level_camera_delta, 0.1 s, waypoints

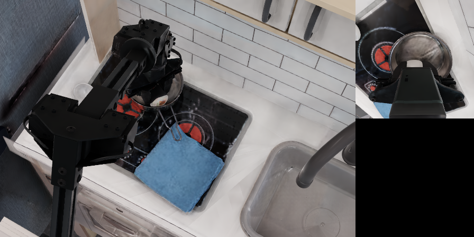R -39 846 445, -1 100 -3, 86 2 52, 25. Camera 879, 0 91 42, 100 0 0

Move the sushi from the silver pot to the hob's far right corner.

R525454489504503500475
